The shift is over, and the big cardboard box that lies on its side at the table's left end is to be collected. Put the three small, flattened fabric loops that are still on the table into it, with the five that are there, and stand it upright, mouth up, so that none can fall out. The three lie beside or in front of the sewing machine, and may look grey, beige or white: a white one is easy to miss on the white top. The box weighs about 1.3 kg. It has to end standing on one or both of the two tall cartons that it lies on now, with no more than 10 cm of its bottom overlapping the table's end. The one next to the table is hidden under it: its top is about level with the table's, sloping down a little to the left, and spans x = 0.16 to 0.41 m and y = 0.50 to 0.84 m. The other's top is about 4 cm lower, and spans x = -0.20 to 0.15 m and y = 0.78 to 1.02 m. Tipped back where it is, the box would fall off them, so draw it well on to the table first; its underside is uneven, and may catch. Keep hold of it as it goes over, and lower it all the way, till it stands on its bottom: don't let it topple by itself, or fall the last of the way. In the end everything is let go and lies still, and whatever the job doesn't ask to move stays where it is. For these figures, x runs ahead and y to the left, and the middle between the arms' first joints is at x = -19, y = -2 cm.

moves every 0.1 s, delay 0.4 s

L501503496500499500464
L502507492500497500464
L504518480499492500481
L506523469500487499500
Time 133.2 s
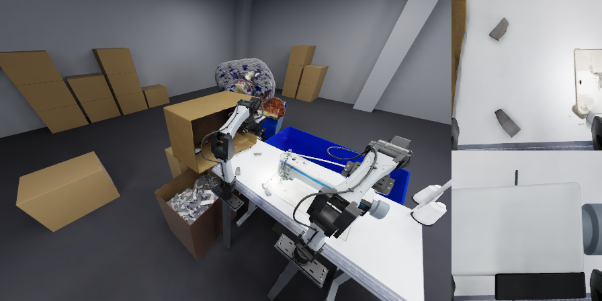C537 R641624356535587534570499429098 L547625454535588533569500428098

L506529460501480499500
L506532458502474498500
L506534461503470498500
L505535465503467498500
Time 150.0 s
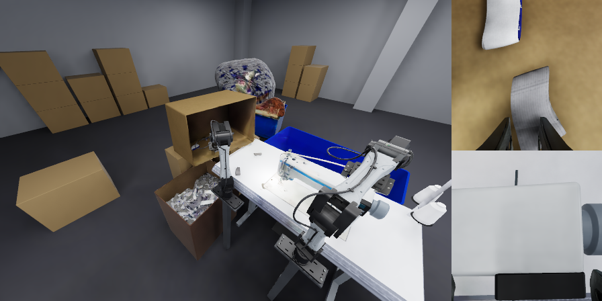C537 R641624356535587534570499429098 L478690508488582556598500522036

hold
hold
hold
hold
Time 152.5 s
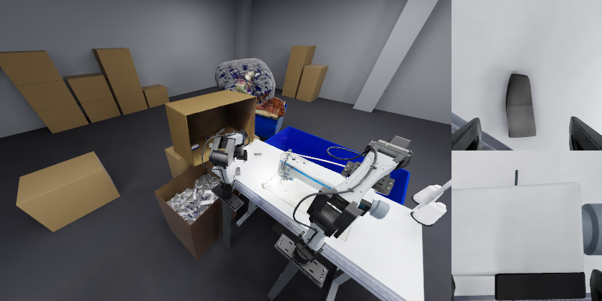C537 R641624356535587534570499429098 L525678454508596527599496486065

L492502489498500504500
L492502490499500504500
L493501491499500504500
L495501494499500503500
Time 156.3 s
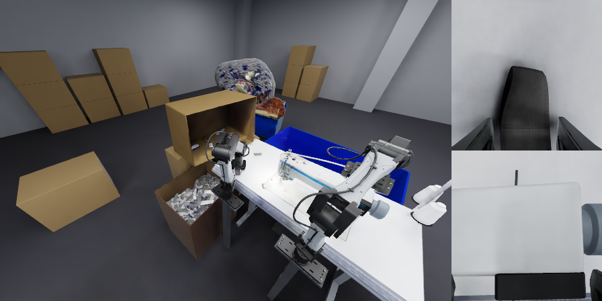C537 R641624356535587534570499429098 L523698451502597523599500490038

hold
hold
hold
hold
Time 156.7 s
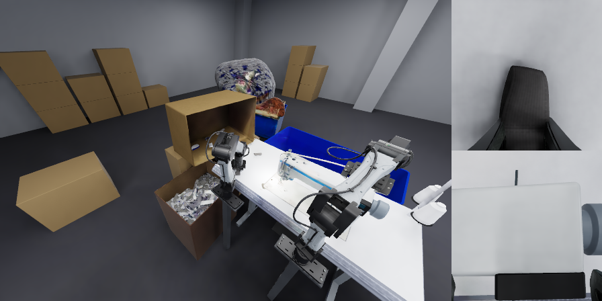C537 R641624356535587534570499429098 L523698451502597523599500490029

L501495499
L501491499
L500476501
L500462503502500499490
L497451517505499499490
L493450527507499500490
L485460543508498501490
L482469555510499501490
L481477566511499501490
L483479575514500501490
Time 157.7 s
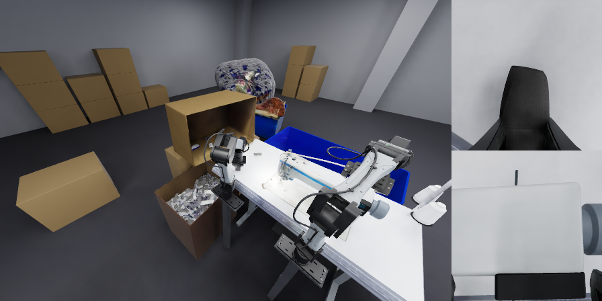C537 R641624356535587534570499429098 L522688455503596527600499492029

L487477584518501500490
L488476588520501499490
L488481587519501499490
L487486586518501499490
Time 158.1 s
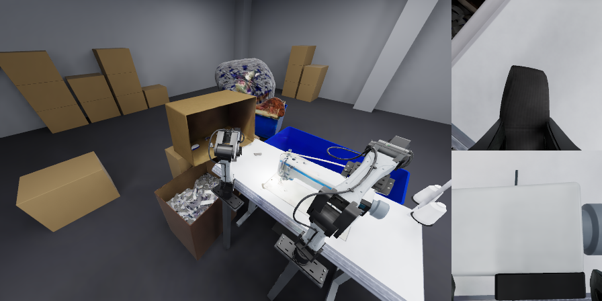C537 R641624356535587534570499429098 L516681468501595532600500497029

L488494583515501499490
L488499581513502499490
L490504574512502500490
L491507568511502500490
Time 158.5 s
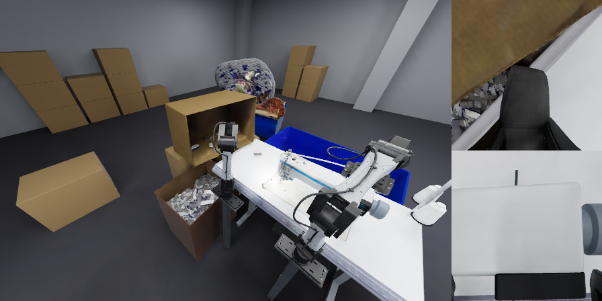C537 R641624356535587534570499429098 L510677491499590543600501501029

L494512556510502500490
L495515549509502499490
L497515538508502499490
L498513534507502500490
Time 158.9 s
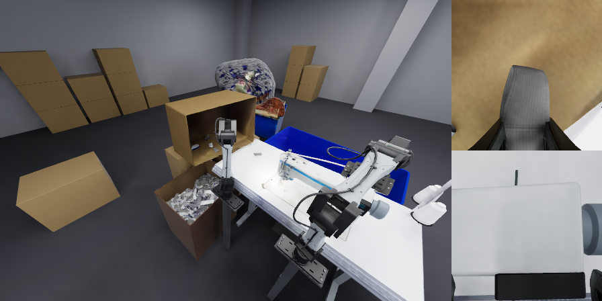C537 R641624356535587534570499429098 L504682515498586550600501502029

L501505528507502500490
L501503523506502500490
L502503516505502500490
L502502513504502500490
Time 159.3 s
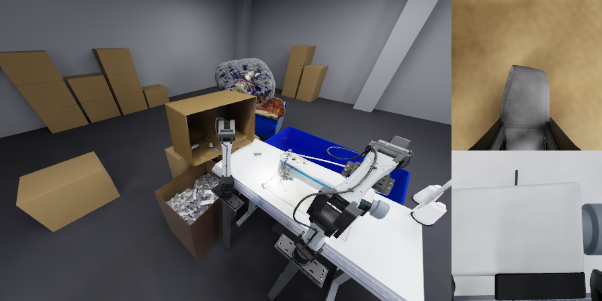C537 R641624356535587534570499429098 L502689525498586552600500502029

L502502512504501500490
L502502511503501500490
L502502511503501500490
L502502510503501500490
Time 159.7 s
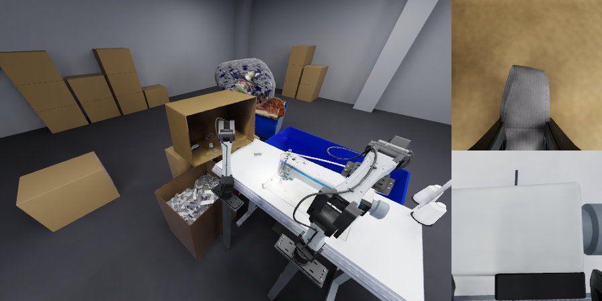C537 R641624356535587534570499429098 L501690530499584555600500502029

L502502508
L502502505
L502502503
L502502501
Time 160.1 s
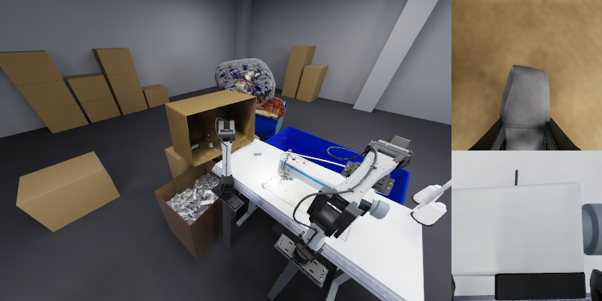C537 R641624356535587534570499429098 L501690530499583555600500502029

L502502499
L501502499
L501502499
L502502498
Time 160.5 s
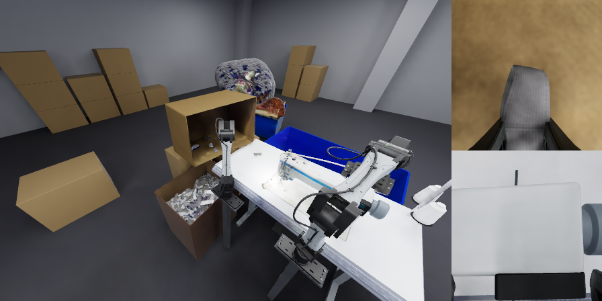C537 R641624356535587534570499429098 L501691533499582558600501501029

L501501498
L501501498
L500501498
L501502498
L500501498
L500502498
L500501498
L500501498
L500501498
L500501498
L500501498
L500501498499500499538
L500501499499500500538
L500501499499500500531
L500498499
L499495501
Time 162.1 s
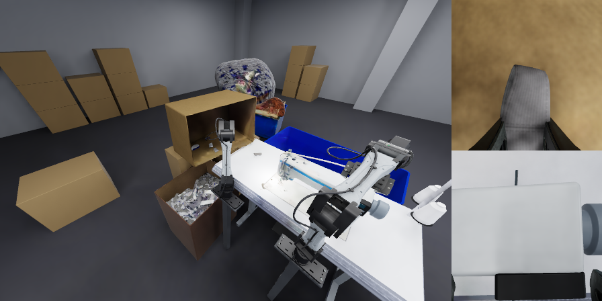C537 R641624356535587534570499429098 L501691533499582558600500501031

L500495501
L500495501
L499495501
L499495501
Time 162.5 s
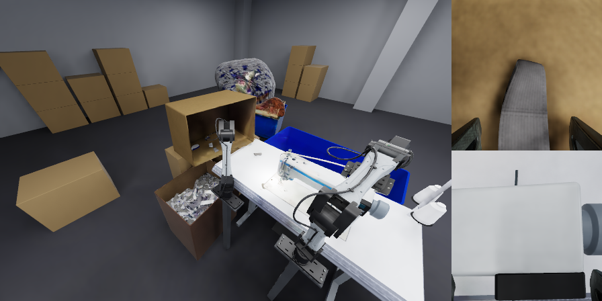C537 R641624356535587534570499429098 L502692532500583556600500501065

L499491499
L500487497
L504475490501503500500
L508463484501505501500
L522456476499514502500
L536455472498523504500
L556470468494535506500
L570486465491544507500
L575495464489549508500
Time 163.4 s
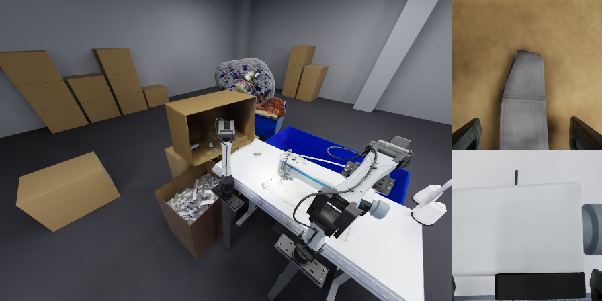C537 R641624356535587534570499429098 L502689529500584554600501499065

L575493467490551508500
L574491470491552508500
L573498469489553509500
L571509464486552510500
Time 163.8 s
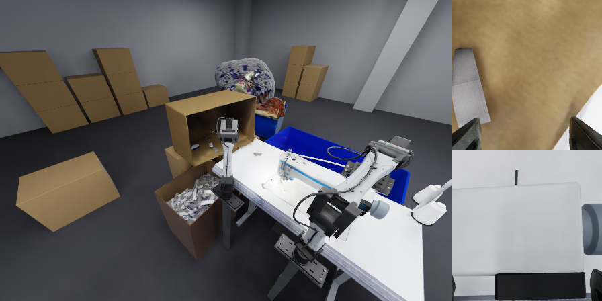C537 R641624356535587534570499429098 L518682520512587547594505467065

L569514459484552511500
L559512460485546510500
L549508462486541509500
L530507468488529507500
